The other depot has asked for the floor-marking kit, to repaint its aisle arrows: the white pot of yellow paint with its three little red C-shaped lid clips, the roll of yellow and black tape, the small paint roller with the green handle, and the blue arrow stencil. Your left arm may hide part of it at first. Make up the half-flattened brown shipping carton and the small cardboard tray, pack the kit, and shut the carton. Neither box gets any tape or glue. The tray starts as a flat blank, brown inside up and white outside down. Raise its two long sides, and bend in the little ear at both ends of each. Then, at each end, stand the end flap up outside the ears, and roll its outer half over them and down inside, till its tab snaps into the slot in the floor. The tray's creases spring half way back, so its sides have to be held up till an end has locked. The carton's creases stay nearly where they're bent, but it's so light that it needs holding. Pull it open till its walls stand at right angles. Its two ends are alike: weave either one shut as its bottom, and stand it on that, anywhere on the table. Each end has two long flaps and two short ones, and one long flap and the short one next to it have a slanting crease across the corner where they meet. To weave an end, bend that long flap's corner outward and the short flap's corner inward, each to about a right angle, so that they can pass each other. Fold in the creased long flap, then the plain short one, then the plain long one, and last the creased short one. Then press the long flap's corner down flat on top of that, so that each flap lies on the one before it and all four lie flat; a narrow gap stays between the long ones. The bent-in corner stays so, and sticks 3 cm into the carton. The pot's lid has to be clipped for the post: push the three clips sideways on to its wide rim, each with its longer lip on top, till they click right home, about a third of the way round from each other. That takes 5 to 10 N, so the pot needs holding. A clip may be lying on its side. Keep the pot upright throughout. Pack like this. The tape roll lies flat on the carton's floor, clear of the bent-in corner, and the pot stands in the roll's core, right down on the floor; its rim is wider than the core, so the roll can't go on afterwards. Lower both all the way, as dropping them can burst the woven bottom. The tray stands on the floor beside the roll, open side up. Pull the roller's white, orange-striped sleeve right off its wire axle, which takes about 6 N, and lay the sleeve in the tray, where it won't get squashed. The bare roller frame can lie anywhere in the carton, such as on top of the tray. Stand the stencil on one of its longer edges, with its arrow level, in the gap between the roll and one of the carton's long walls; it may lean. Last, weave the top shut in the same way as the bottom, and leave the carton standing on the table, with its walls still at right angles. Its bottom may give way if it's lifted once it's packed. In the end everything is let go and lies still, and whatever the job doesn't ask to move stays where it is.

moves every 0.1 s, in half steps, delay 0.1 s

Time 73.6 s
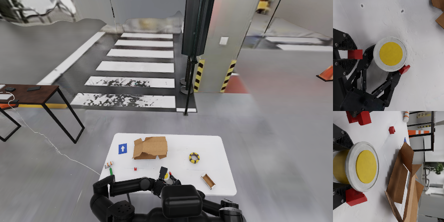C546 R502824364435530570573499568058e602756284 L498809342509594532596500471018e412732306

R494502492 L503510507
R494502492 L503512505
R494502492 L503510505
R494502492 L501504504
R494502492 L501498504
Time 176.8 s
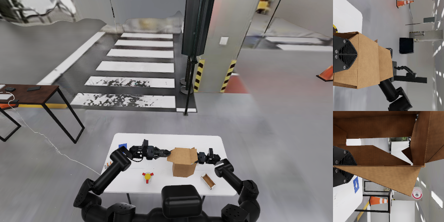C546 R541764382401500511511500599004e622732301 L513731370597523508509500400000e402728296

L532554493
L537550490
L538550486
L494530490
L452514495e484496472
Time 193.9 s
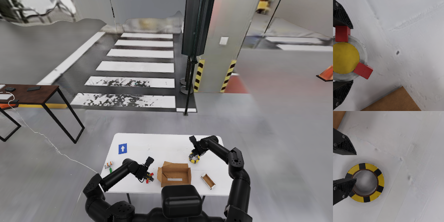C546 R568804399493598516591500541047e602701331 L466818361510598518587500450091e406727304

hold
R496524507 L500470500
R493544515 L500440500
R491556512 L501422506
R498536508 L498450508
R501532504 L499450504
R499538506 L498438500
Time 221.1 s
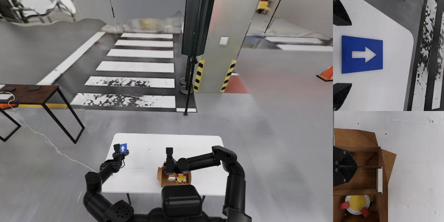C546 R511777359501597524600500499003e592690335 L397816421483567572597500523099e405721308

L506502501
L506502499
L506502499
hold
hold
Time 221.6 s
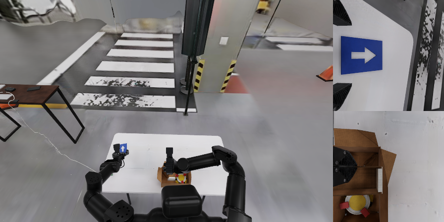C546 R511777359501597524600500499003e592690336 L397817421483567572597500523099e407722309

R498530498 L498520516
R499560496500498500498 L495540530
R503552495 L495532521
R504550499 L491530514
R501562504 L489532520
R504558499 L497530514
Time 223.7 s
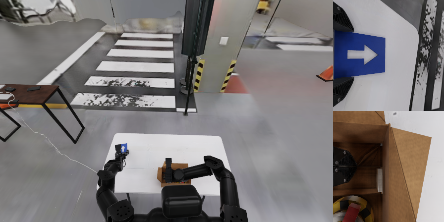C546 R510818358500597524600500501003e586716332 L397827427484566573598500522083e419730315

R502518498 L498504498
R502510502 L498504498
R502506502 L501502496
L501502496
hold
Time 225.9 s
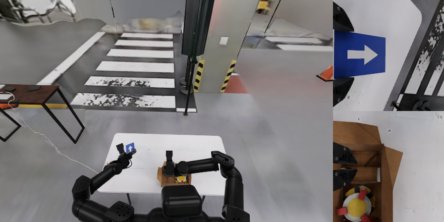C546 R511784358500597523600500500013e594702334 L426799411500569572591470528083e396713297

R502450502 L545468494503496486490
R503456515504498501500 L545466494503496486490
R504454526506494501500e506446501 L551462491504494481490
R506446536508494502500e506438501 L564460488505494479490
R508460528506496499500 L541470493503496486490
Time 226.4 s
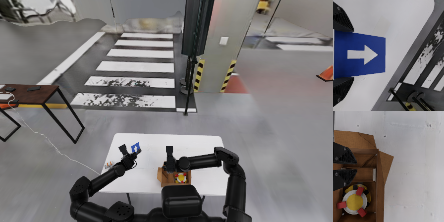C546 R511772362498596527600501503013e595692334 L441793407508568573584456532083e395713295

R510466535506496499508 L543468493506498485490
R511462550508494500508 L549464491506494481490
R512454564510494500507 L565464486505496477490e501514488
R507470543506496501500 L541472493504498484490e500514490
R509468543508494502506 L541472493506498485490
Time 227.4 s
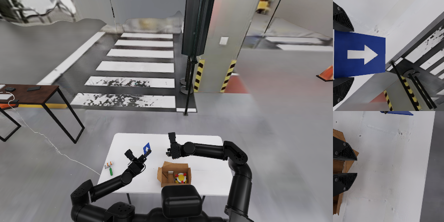C546 R516755386493592539599500517029e598679333 L469781399527555579562428529083e396719292

R512452564512492503507 L565472484510500476490
R514452565510492500506 L563472486512498476490
R512452564510492500500 L561472483512498476490
R506468538508496502500 L566472480512500476490
R503486513 L564474482512500476490e525548489
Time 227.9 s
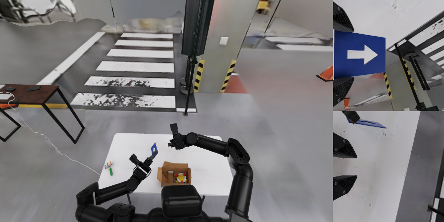C546 R519745400489588546597499524036e598675332 L485775394537541583546414522083e400727292

L561476483512500476490e527550488
L557476486512498476490
L559474485512498476490
L557476486512498476490
L557478484512498476490
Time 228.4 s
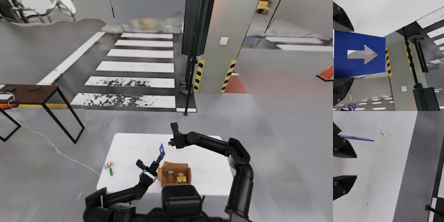C546 R519745400489588546597500524036e598675332 L502770389545523586526404513083e407738290

L557478486511498478490
L553480485509498479490
L528486494507498487490
L521488497507498489490e522524486
L521486499507498489490e524524485
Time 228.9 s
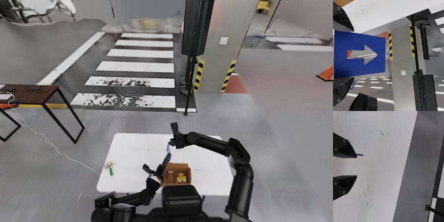C546 R519745400489588546597500524036e598675332 L514767386547510587511401505083e416747288

L524486495505498489490
L515488499506498491490
L512488503506498493490
L508492502503498495490
L508490502503498495490
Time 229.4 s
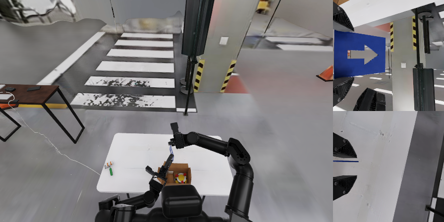C546 R519745400489588546597500524036e598675332 L520765384548503587503400502083e420751286

L508492502503498495490
L508490502503498495490
L503492503
L499494504
L495494505
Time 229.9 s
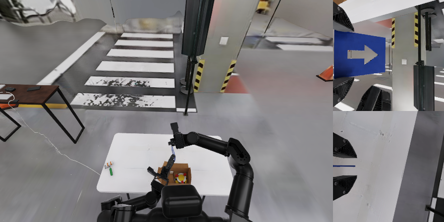C546 R519745400489588546597500524036e598675332 L522764383549500587500400501083e423753286

L494494507
L492494506
L492494506
L495494505
L497494503
L497496503
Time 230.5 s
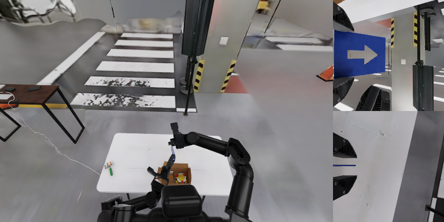C546 R519745400489588546597500524036e598675332 L522764383548500588500400500083e423753286

hold
hold
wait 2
R500520500500498500495
R498536500500498500495
R499544496
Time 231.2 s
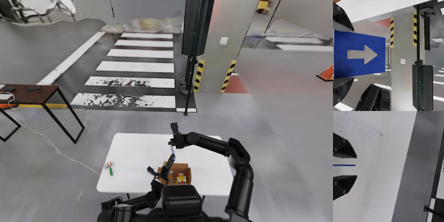C546 R518747400488588546597500524033e598676332 L522764383548500588500400500083e423753286

R499534496
R499526496498498500492
R499524496498498500493
R501524496498500500494
R500522498
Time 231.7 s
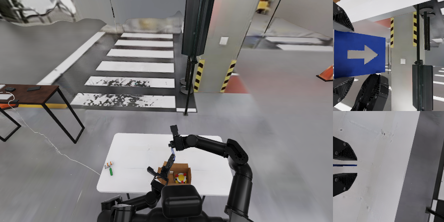C546 R518753400488588546597500525026e598679333 L522764383548500588500400500083e423753286

R500522498
R500520498
R501518496
R501512496500500498476
R499508496498498498476
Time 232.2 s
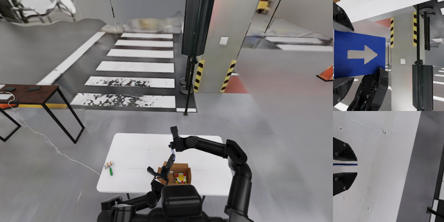C546 R518756400488588546597500525017e598680333 L522764384548500588500400500083e423753286

R500506498498500500484
R504506501e502510500
R506506501
R506506499
R504504499
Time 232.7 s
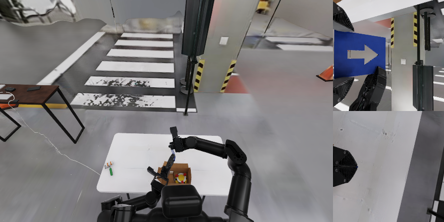C546 R517756400488588546597501525003e598681333 L522764383548500588500400500083e423753286

R504504499
R504504499
R504504501
R504502501
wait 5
L500498502500500498514
L500498502500500498505
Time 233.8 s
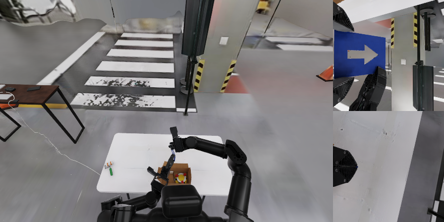C546 R518756400488588545597501525003e598681333 L522764383548500588500400500084e422753286

L502500502500500500517
R494498499 L509508498498502502512
R492496500 L485510478498502502510
R494496499 L460506460498502500505
R494496499 L456510457
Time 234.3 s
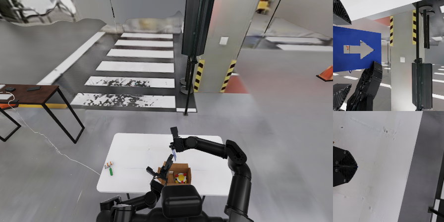C546 R519757400489589545597500524003e598682333 L517763381548499588500400499102e419751284

R496498499 L456508459
L449508455
L453510463
R502500490502488498498 L449512472494500509500
R506502481502476498498 L439512480491500514500
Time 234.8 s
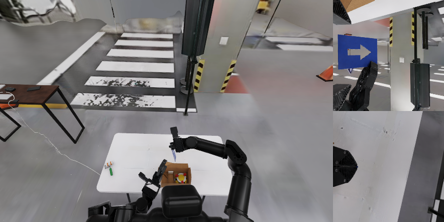C546 R518757399487588546596500528003e599681333 L505764372548501588502400500102e407742277

R513504480500474498498 L438512486491500514500e450448476
R515506481500476498498 L439514490490502516492e454444479
R515506481500476498498 L434520493489502520492
R515506479500476498498 L427518498489502522493
R511504486500486498498 L458512496493502515500
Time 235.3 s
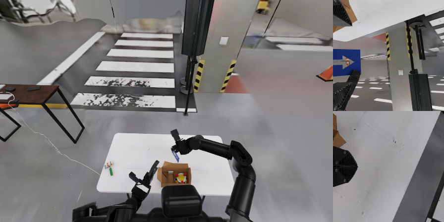C546 R520758394477588542587499549003e604680330 L487767371546516587518402508094e395727274

R509504486500486498498 L458510496493502515494
R510504482500480498498 L444516495488502518495
R515504479500476498498 L427518498489500522495
R511504488500486498498 L457510498493500513500
R509504488500486498498 L460514497491502512494
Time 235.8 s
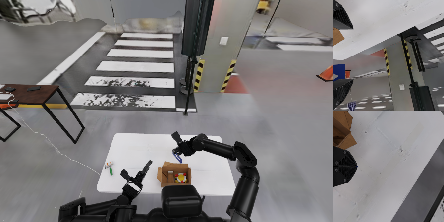C546 R522758390472588539579497562003e608679328 L474769371543527586532406514089e389710274

R508504481500478498498 L444518495488502518495
R513504478500476498498e521510488 L426516499488500524500
R509500488500486498498e516510493 L460510497493500515500
R507504485500486500498 L459514499493502513494
R509504479502478500498 L443522497488502518495
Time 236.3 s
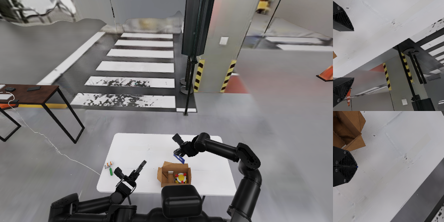C546 R523759387466588535566496575003e611680327 L462772370540540583545413521083e386696274

R514506476500476498498 L424522501488500524500
R512506476500474498498 L428522500489500522494
R511504478500474498498 L429528498487498522495
R513504478500476498498 L430526500487498522500
R511504478500476498498 L433528499487498522494
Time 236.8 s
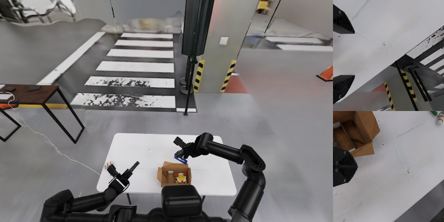C546 R526760381460587527547494588003e615680324 L444777370529555578561426529075e386685274

R514506476500476498498 L430530500487498522495e506468512
R514506476500476498498 L434532499485498521500e506474512
R514506476502476498498 L433536497485498521494
R514508476502474498498 L433536497485498521495
R514508476500476498498 L435536497485498521500
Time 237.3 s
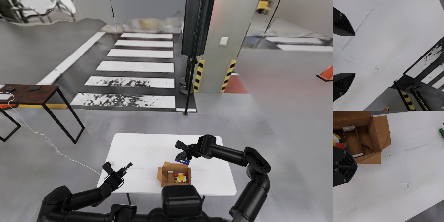C546 R528761376456588519525492596003e619679321 L427785371516569571573443538068e387680276

R511510478500478498498 L436536500487498522494
R511512478500476498498 L434540499485498521495
R513514478500478498498e515514489 L439540496485496519500
R510528482504484499498e517522489 L439536498487496520494
R504540482504488499498 L439540496485496519495
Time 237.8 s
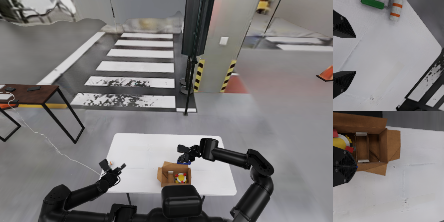C546 R531764371454588513506489599003e623681318 L411793371500578563581463545062e387683277

R506546481502488498498 L439538498485496519500
R507558487502494498498 L439538498485498519494
R505572489504500501498 L437540498485498521495
R503574488 L439538498485496519500
R502572490 L439538498485496519495
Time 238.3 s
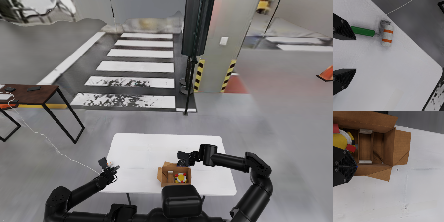C546 R531778369453587514501485599003e624688318 L395802371484583553585485550054e386691277

R505572497500500498498 L434538499487496520495
R505570497e495546503 L441536499488496518500
R505572495e496550499 L467520499491496510500
R503570497500502500498 L492506500
R503562497
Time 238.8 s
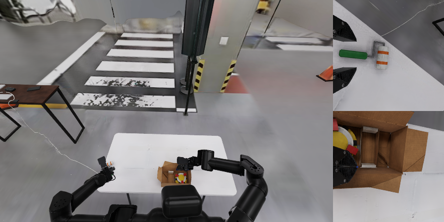C546 R531794369453587515500483599003e622697319 L384807372472584546585500553050e387702276

R503538495 L501506496
R504530499 L501506494
R503530503 L501504496
R504534499
R505524497
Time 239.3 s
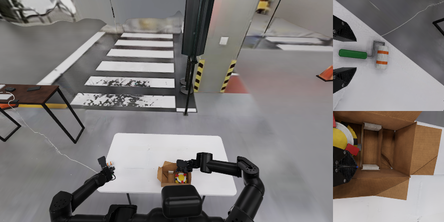C546 R531802368453587515500483599003e621701319 L384808371472585545585500553050e387702276

R502518498
R504518501
R504520501
R504520499
R502520498
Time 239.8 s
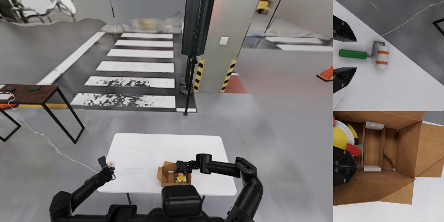C546 R531806368453587515500483599003e620703320 L384808371472585545585500553050e387702276

R504518499
R504512501
R504506501
R504504501
R504504501
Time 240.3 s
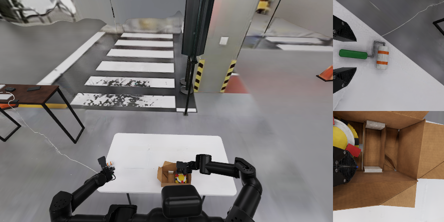C546 R531808368453587515500484599003e619705320 L384808371472585545585500553050e387704276

R504504501
R504504501
R504504501
R504504501
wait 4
L493526513500506500500
L489548522500510500500
L489538520502508498500
L489526520502506498500
L490528516
L494528515500504500500
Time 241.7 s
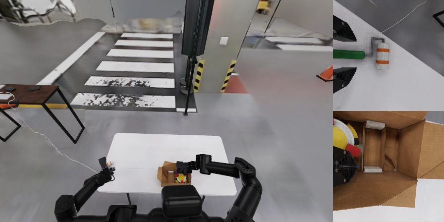C546 R531808368453587515500484599003e619705320 L382818375476585547588500547050e389713277

L495520513
L495510511
L499510506502502500490
L499510504502502500490
L499512504502500500492
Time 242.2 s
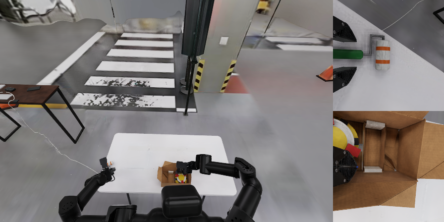C546 R531808368453587515500484599003e619705320 L381823376476585547590500545043e391718278

L499512506
L499512504
L499508504
L499502504500500500467
L499498506500500500467
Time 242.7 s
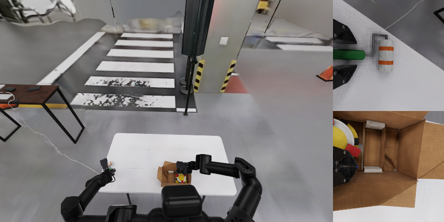C546 R531808368453587515500484599003e619705320 L381825376476585547589500545033e392720278

L499498506500500500476
L502500502500500500490
L500498502502500500490
L500498500502500500490
hold
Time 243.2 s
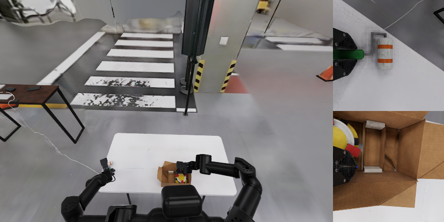C546 R531808368453587515500484599003e619705320 L381825377476585548589500545019e392719278

hold
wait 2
R502500498500500500514 L498470498
R502500498500500500507 L499440494
R500500498500502500505 L496424499
R501478496 L509420498502504500490
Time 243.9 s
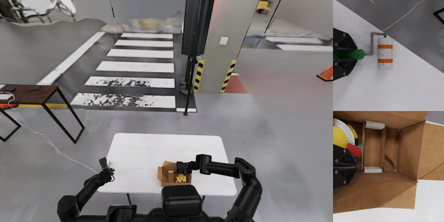C546 R531808368453587515501483599008e620704320 L381816375476585547589500545019e389712277

R502454492 L522416493500508500490
R497432495 L542430497500512500490
R488422497 L558452499502516500490
R490430498 L561470495500514500490
R492430498 L561476495500516500490
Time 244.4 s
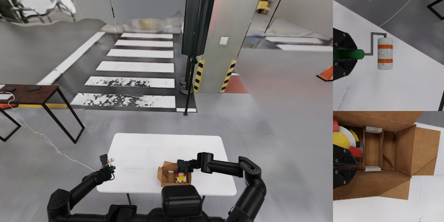C546 R532796367455588515502484599008e623698318 L392802374481585549593500536019e386697277

R492428498 L568478499500518500490
R490424500e513478489 L572480500502518500490
R490444498e510490492 L551484503502512500490
R490444498 L550482505502512500490
R493438494 L563478504502516500490
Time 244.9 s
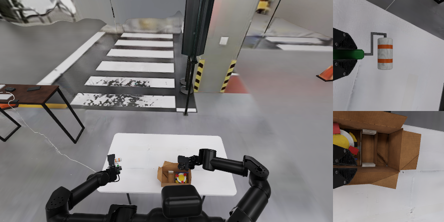C546 R532782367455588515502484599008e626693316 L406798373487585551597501523019e386694277

R492424500 L577476503502520498490
R492444498 L552482504502514498490
R492470498 L552482506502512498490
R493490494 L563480502500516500490
R495494495 L577476503500518498490
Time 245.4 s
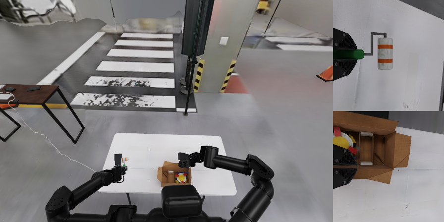C546 R532773367454588516502483599008e626689316 L422795372495585552600500509019e386696277

R495494495 L552480508502512498490
R492488500498508502510 L552480506504514499490
R490482506496518501510 L563480504502516500490
R489478512496522501507 L577476503502518500490e510560502
R491484510498514502500 L554478508502512498490
